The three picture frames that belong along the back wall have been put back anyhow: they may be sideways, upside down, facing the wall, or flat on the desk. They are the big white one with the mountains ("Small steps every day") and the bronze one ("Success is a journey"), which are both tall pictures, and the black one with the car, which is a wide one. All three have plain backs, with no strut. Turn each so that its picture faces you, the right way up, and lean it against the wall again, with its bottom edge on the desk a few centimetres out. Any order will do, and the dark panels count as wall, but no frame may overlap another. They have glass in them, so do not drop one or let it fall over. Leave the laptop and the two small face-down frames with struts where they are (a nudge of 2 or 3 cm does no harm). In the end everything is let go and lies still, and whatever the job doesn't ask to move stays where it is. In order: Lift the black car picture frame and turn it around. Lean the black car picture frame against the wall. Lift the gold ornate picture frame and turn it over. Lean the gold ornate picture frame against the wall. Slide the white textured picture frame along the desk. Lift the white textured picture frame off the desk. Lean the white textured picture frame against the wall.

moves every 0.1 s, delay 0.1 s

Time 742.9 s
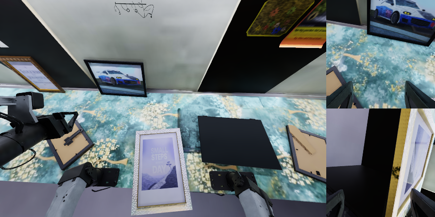C561 R501636195476562575483421559082 L411578284495562578599493513063

R503495505506498498500 L499493504503501501500
R502496504504499499500 L498493504503500501500
R502496504503499499500 L499493504503500502500
R502497503 L499493504503500502500
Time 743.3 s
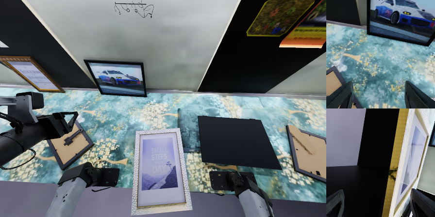C561 R501636196474559577481419556082 L411578284495562578599493512063

R502497503 L498493504503500502500
R503497503 L497493504503500502500
R503497503 L497493504503500501500
R503497503 L498493504503500501500
R503497503 L499493504503500501500
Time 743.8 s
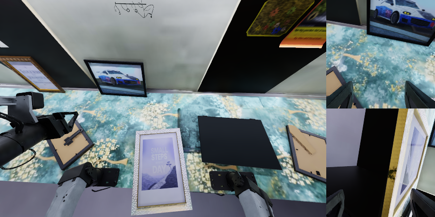C561 R501636196474558577481419555082 L411578284495562578599493512063

R503497504 L499493504503500502500
R502498503 L499493504503500502500
R502499502 L497493504503500502500
R502499502 L497493504503500502500
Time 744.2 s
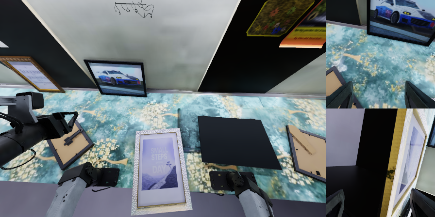C561 R501635196474558577480418554082 L411578284495562578599493512063

R502499502 L497493504503500501500
R501499502 L499493504503500501500
R501499502 L499493504503500501500
R501499502 L499493504503500502500
R502499502 L498493504503500501500
R501499502 L497493504503500501500
R501499502 L498493504503500501500
R501499502 L499493504503500502500
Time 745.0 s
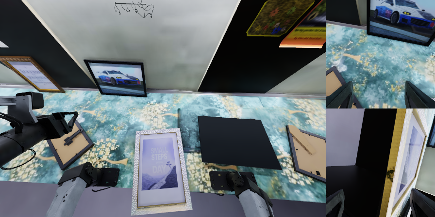C561 R501635196474558578480418554082 L411578284495562578599493512063

R501500502 L499493504503500502500
R501500502 L498493504503500502500
R501500502 L497493504503499502500
R500501507 L497493504503499502500
R498503512 L497493504503499502500
R495506519 L497493504503500501500
R490507522 L498493504503500501500
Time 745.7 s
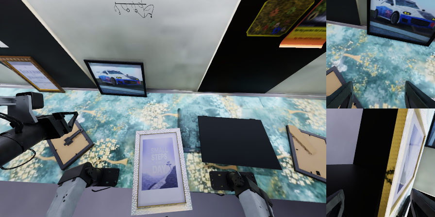C561 R502636198475556579477417551082 L411578284495562578599493512063

R485506525496501503500 L498494504
R482504523495500505500 L499494504
R480503520494500506500 L499495503
R480504519494499506500 L500495503
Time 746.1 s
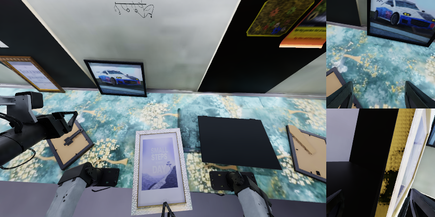C561 R501639208478555580475417550082 L411578285495561579599493512063

R482504516495499506500 L500495503
R483503514495499506500 L500495503
R484495507496499507485 L499495503
R486488503497499507485 L499495503
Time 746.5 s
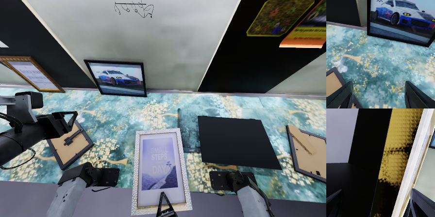C561 R499641215477555580475417550079 L411578285494561579599493512063

R488482501497500507486 L500495503
R490479502498501506494 L500496503
R490474504499501506491 L500496502
R491469505501501506494 L500496502
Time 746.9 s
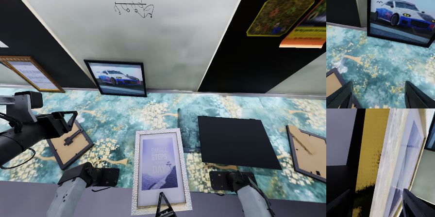C561 R497638216475554580476416549060 L411577285494561579599493512063

R491467505501501506491 L500496502
R491464507503501506493 L500496502
R491460509504501506490 L500496502
R491458510505500507493 L500496502
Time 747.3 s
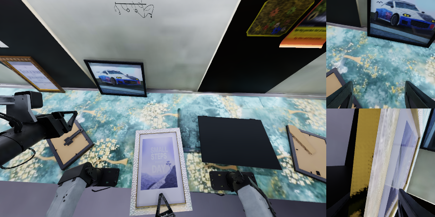C561 R496634216475553581477416548050 L411577285494561579599493512063

R492457511505500506491 L500496502
R492457511505500506494 L500496502
R492456511505500506491 L500497502
R492456512505500507493 L500497501
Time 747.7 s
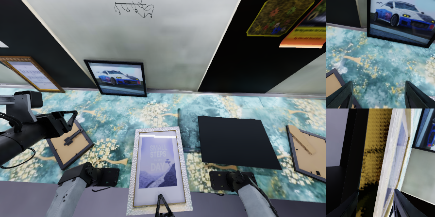C561 R495626217474550583478413545038 L411577285495560580599493512063

R493456512506500506490 L500498501
R493456512506501506493 L500498500
R492457512506500506491
R493457512506500506494
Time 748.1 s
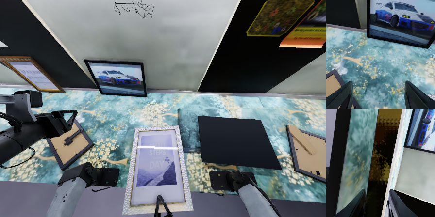C561 R494619219473546585480411542029 L411577286495560580599493512063

R494459511505500506492
R495462509504500505494
R496470508503500504476
R497476506502499503478
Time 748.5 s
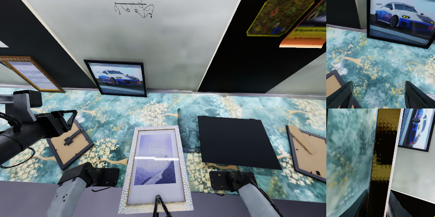C561 R492612221471540587484408536019 L411577286495560580599493512063

R500485504499501501485
R501491503497502501485
R501491503497502501485
R502491503497502500490
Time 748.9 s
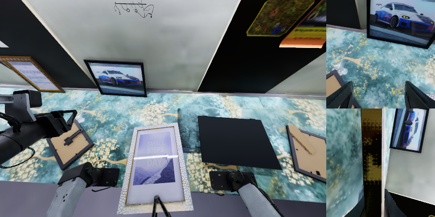C561 R492609222469537588485407534015 L411576286495560580599493511063

R501491502497502500490
R501491502497502500490
R501491503497502500490
R502491503497502500490
R502491502497502500490
R502491502497502500490
R502491503497502500490
R502491503497502500490
R502491503497502500490
R502491503497502500490
R502491503497502500490
R502492502497501500490
R502494502
R502497501
hold
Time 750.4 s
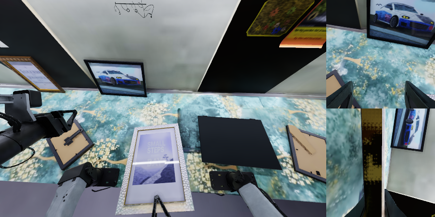C561 R492607222470539587487408537015 L411576286495560580599493511063

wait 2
R500490509504498498490 L504500500498501497500
R498481517507497499490 L508499501495503493500
R497469524510496500490 L514500501492504487500
R496460528513495501490 L518504501489506483500
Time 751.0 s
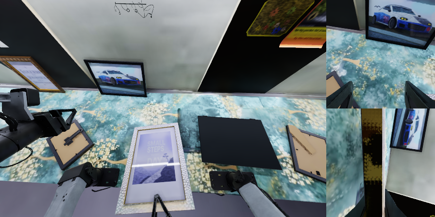C561 R492604225470540587486408537015 L412574287498561580599491509063

R495464523514494501490 L517507498489505484500
R494459525515493506490 L521508496488505482500
R493454529515493510490 L525506496487506480500
R491458526515493511490 L521506496489504483500
